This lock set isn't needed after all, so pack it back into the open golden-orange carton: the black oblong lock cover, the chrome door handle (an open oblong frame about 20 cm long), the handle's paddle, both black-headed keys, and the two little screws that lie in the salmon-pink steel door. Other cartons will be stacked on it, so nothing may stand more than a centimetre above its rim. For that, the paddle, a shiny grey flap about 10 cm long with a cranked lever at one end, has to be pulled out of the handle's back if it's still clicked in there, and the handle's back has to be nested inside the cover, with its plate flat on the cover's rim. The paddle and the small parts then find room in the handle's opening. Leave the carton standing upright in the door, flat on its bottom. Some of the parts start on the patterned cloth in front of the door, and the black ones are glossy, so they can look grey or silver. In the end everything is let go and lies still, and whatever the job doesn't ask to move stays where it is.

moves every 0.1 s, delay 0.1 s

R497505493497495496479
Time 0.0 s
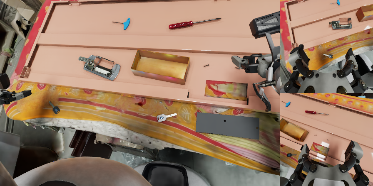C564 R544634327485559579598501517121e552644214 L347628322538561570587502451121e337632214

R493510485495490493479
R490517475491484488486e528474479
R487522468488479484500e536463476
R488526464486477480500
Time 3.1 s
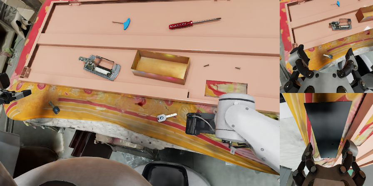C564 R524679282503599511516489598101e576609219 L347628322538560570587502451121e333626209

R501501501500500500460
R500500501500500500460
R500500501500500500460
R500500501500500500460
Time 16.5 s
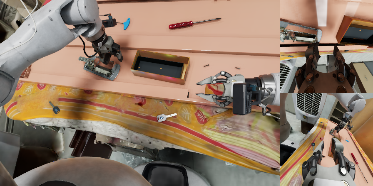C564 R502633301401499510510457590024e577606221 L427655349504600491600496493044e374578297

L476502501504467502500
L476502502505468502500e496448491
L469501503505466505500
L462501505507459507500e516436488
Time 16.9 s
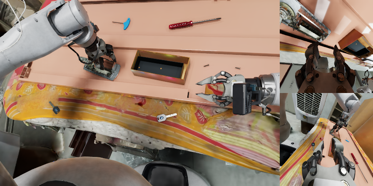C564 R502633301401499510510457590024e577606221 L421658348506600495594496533044e367572294

L455502506507453509500e517443487
L448502506508447510500e511454487
L447501506507448510500e511461488
L448501503506451510500e513466489
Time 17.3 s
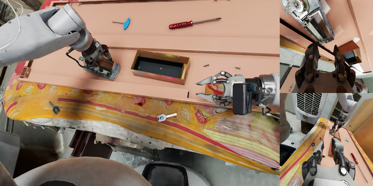C564 R502633301401499510510457590024e577606221 L415659349504600502577496563044e370559292

L455500501504460509500e515472491
L464498501503470508500e515478493
L478497502503485506500e510487496
L494496503502497502500
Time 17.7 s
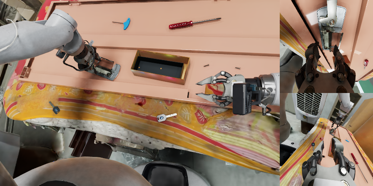C564 R502633301401499510510457590024e577606221 L403660349494600505545498589044e374551290

L502497502
L502497502
L502497503
L502497503
L502497503
L501497502
L501497502
L501497502
L502498502
L502498502
L502498502
L501498502
L501498502
L501498501
L501498501
L501498501
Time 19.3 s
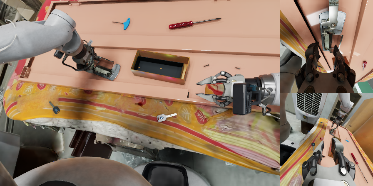C564 R502633301401499510510457590024e577606221 L402660349493600506544498590044e375551290

L501499501
L501499501
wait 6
L500515502
L499531502
L498535499
L499528498
L499517500e510506504
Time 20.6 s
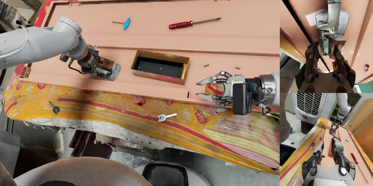C564 R502633301401499510510457590024e577606221 L402669350493600507544497590044e376556292

L499511498e511501502
L498505499500500501460
L499502500501500501460
L500501500501500501469
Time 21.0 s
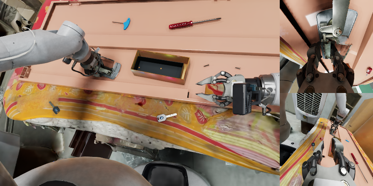C564 R502633301401499510510457590024e577606221 L402673350493600507544497590027e379557293

L498502497499500501478
L498502497499500500479
L499503497499500500479
L499487497
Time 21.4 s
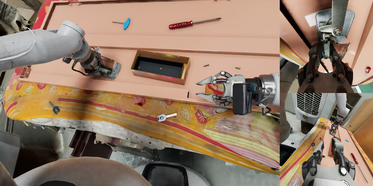C564 R502633301401499510510457590024e577606221 L402672351493599508544496590022e379556293

L498471497
L501449500501506500490
L504436500502511500490
L511449496503522500490
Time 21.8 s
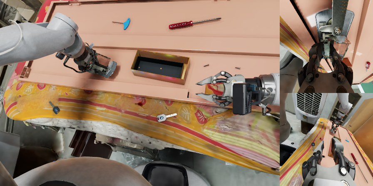C564 R502633301401499510510457590024e577606221 L402660349492599507549498587022e377549289

Re501494502 L515469493503532500490e494477484
Re501494502 L517485486501535501490e500482487
L514488487503535502490
R502498500 L514490488503535502490
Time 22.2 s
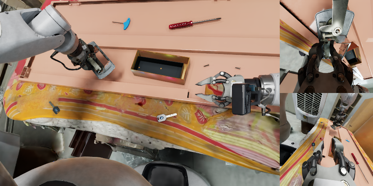C564 R501633301401500510509458590024e577605222 L407648345496599513582496557022e374540283

L515490487502535501490
L515489487503535501490
L514490487504535501490
L514491487507534500490
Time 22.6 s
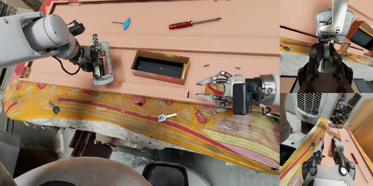C564 R502633301401499510510457590024e577605222 L414645340503598518600495507022e373535278

L515491486509534498490
L516491485511533495490e474496486
L516491486512531494490e468500487
L520491484514530490490
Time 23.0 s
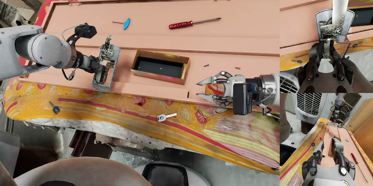C564 R502633301401499510510457590024e577605222 L420642335518595526590494458022e367532273

L521491484515529488490
L518493483516527485490
L517494484517525483490
L517495483517523481490e461526495
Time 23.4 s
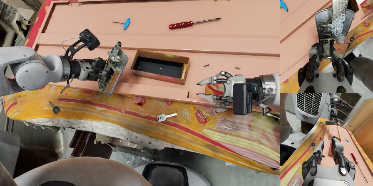C564 R502633301401499510510457590024e577604222 L430638328549581533562495422022e354535269

L517496482517522480490e463533499
Re501495502 L518497482517521479490
Re501495503 L518497482517521479490
R485499505500499500500 L517498483516522479490
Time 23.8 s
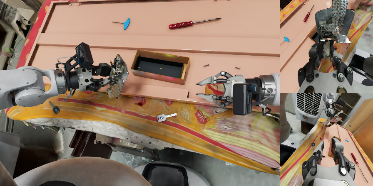C564 R502633301401499510510458590024e577604222 L437635322576557531536504407022e342545268

R469497509501499502500 L516498484516522480490
R447495512501497505500 L517497485517521480490e500539522
R435494515501496506500 L518497484517521479490e507540525
R437492513501496506500 L515498487514518482490
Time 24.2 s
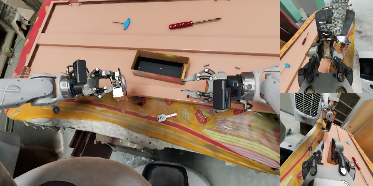C564 R488632306401496510510458590024e575608228 L445633314597521509504525403022e341560276

R446492511501497505500 L514499489512516486490
R462495508501498504500 L511498493509511490490
R474496505501498503500 L508499495506507493490
R488499503 L504499498503503496490
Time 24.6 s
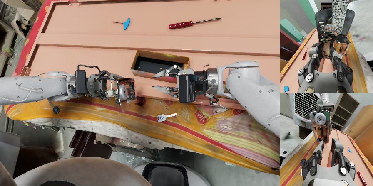C564 R470630310401490506510457590024e569616238 L450632310600503491491541409022e346569284

R495499501 L502499500
L501498500
L501498500
L501498500
L501497500
L501497500
L501497500
L501497500
L501497500
L501498500
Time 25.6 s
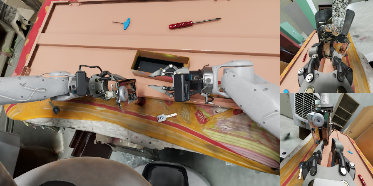C564 R468630310401489506510457590024e567618239 L451632309599501490490542410022e347571285

hold
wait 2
R488500502500497501500
R476500504500494502500
R468499504501492504500
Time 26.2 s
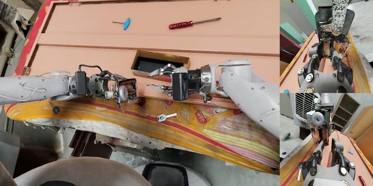C564 R465630311401489504508457590024e566619242 L451632310599501490490542410022e347571285

R467499504501492504500
R473500502500495502500
R480499501
R486500501
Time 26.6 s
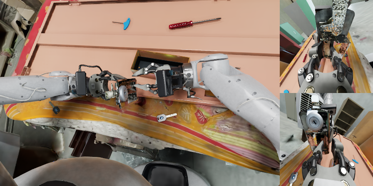C564 R454630312401485495502457590024e558623250 L451632309599501490490542410022e347571285

R487500500e497497507
R493500500500500500476e499496505
R497500499500500500476
R499499499500500500487
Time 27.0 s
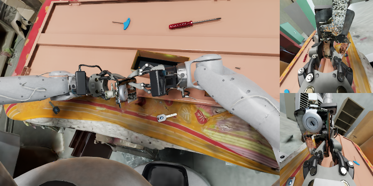C564 R450630313401485496502457590013e557623252 L451632310599501490491543410022e347571285

R499500498500500500489
R499500498500499500489
R499500498500499500489
R499500499 L499501498502500500490
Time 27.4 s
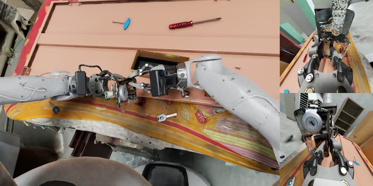C564 R450630313401486496502457590012e557623252 L451632310599500490491542410022e347571285

L497502497504500500490
R498500499 L493502497504500500490
L490502497504501500490
L481502499503501500490
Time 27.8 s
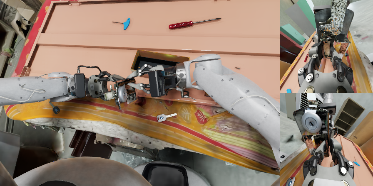C564 R449630312401485494501456590012e557623252 L450632309599500490491546412022e346571284

R503501502 L474503501503500500490
R504502503e504493501 L472504503
R503501501e504493502 L476504504
R501497500 L486504503e489503492
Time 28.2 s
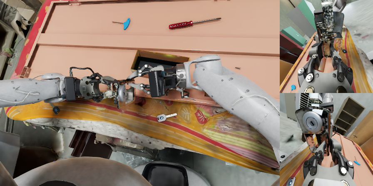C564 R450631312401486495502457590012e557622253 L441632308599499489491549413022e343571281

R501496500 L493504502e493503495
R501496500 L498502502
R501497500 L498503501
R501497500 L498503501
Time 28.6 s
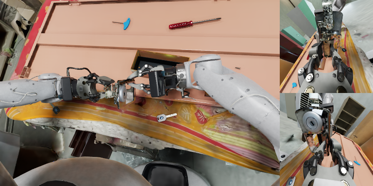C564 R450631312401486495501457590012e557621253 L439632309599499489491549413022e340571280

R501496500 L498503501
R500496500 L498503501
R500496500 L498503501
R500497500 L498503501
R500497500 L498502501
R500497500
R500497499
R500497499
R500497499 L489503506496498507490
R501497500 L480504511492497514490
R505500504497502495490 L467502519489495521490
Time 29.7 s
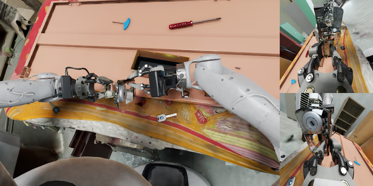C564 R450631312401486495502457590012e558621253 L436634310599507491489544411022e339569278

R508504508494505488490 L458502524486493526490
R515507513491508480490 L454501528486492528490e488474475
R519509516488509475490 L454501528487492528490e496477483
R521509518488509472490 L461499525490493523490
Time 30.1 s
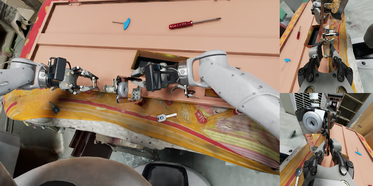C564 R453635317400508504501469595012e562616252 L419637318590542493485517403022e336558270

R521509518488509471490e509464508 L467499521491495520490
R520508518488509472490e504463514 L478501514493497515490
R521508519488510471490 L485500511496498510490
R519508519488509471490 L493501505498499504490
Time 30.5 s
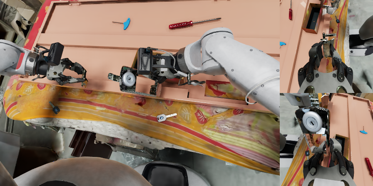C564 R462641324414550511506488599012e564603255 L407637325577563492489501401022e340550269

R518508519488509472490 L498500503e514489505
R517508520488509472490 Le516487506
R517508519488508472490
R513506517490507477490
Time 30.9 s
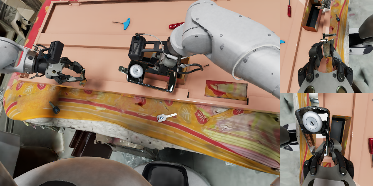C564 R471647331444582508519503598012e557592265 L406637326576564492489500401022e344547271

R510505515492506481490e469488524
R506504510494504487490e477492517 Le512492504
R502502507496502492490 Le514490505
R502500504499501495490 L498501499
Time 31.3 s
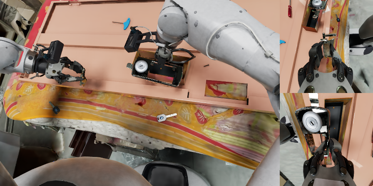C564 R475649335465594501527509596012e547587274 L406637326577564492489500401022e346545272

R501500503
hold
hold
hold
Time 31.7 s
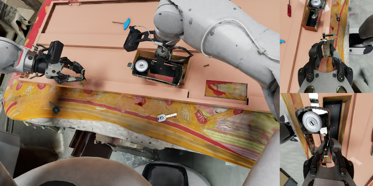C564 R475649336468595501528508596012e544586276 L406637326576564492489500401022e348544273

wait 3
R505504513497500493490
R510509526495500485490
R507516532497501483490
R504521531498500484490e441496520
R501523516499500490490e462496511
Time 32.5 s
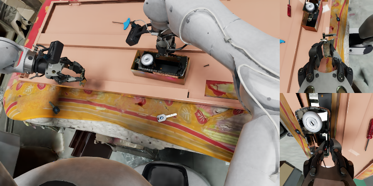C564 R479654346486599497530507595012e531585282 L406637326576564492489500401022e348544273

R500519506502500495490
R497511502505500499490
R495506503507501501490
R496505501507501503490
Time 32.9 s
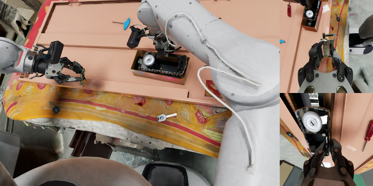C564 R478660350493600501531501595012e525584284 L406637326576564492489500401022e348544273

R500506501506500504490e516493495
R502509499504500504490e514496495
R503509498503500503490
R502509497
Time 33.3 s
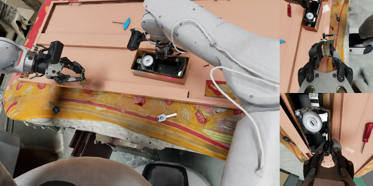C564 R477663350487599509531495595012e529583282 L406637326576564492489500401022e348544273

R501510496499500501490
R500506498
R500503499
hold
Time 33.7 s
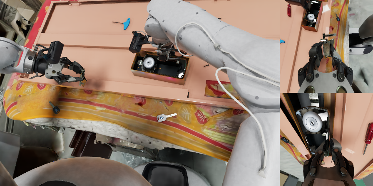C564 R477665349486599509531495595012e531584282 L406637326576564492489500401022e348544273

hold
hold
R500501499500500501514
R500501499500500501506
hold
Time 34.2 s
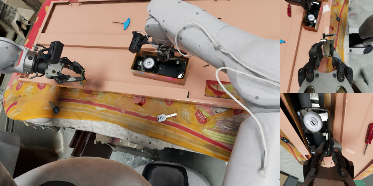C564 R477666349485599509531496595016e531584282 L406637326576564492489500401022e348544273

hold
hold
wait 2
R500488500
R500475499
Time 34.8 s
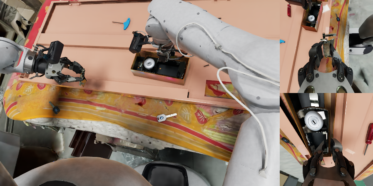C564 R477665349485599509531496595018e532583281 L406637326576564492489500401022e348544273

R497470481501495497523
R494473461502490495523
R490485443503485494515
R491494437503483493500
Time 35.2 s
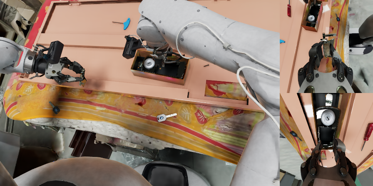C564 R475656338489599509522493597038e537577279 L406637326576564492489500401022e348544273

R491504432502483493500
R491507433503483493500e512496492
R492516437502484493500
R491523440502485493500
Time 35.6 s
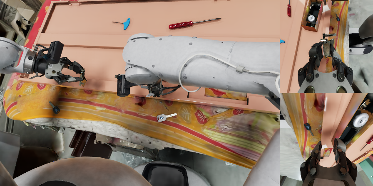C564 R471657312496599512498488599039e543574275 L406637326576564492489500401022e348544273

R494527451501488494500
R495527460500490496500
R497521475500494497500
R498516482499495498500
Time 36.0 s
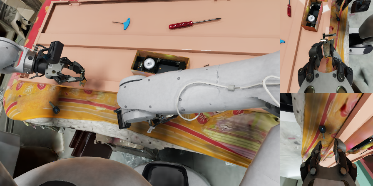C564 R469667295500599515483486597039e541576276 L406637326576564492489500401022e348544273

R499508492
R500504496e495495502
Re496494501
hold
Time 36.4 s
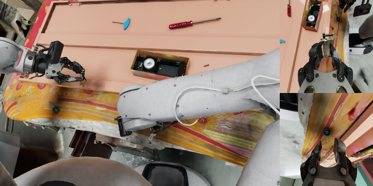C564 R468670292501599514479487597039e540577277 L406637326576564492489500401022e348544273

hold
hold
R500510501
R499519502
R499526501
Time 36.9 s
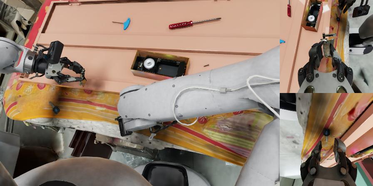C564 R468672293501599514479486597039e539577278 L406637326576564492489500401022e348544273

R499528501
R500522501
R500515500
R500510500
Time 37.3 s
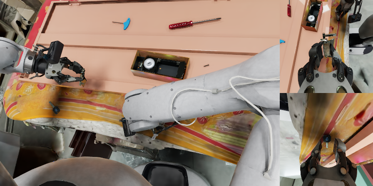C564 R468681293501599514479486597039e536582280 L406637326576564492489500401022e348544273

R500508499
R500505499500501499494
R500502499500501499494
R500501499500500500487
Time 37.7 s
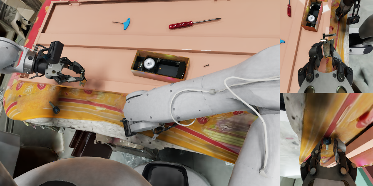C564 R467683293502599514480486597037e536583280 L406637326576564492489500401022e348544273

R501501500500500500487
R501501500500500500487
R501501500500500500487
R501501500500500500487
